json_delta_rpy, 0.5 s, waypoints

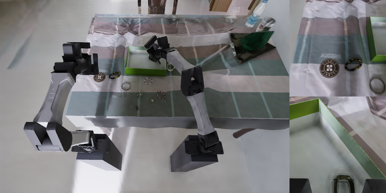R 608 -36 48, 59 51 -62, 75 -62 21, 20. L 336 302 234, 75 -2 -66, -2 -100 1, 74. Camera -181 8 886, 49 1 -87, 2 -100 0

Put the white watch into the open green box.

{"right": {"position": {"x": -55.2, "y": -90.5, "z": 81.8}, "rotation": {"roll": -0.6, "pitch": 9.7, "yaw": -21.0}}, "left": {"position": {"x": -0.1, "y": 0.0, "z": -0.3}}}
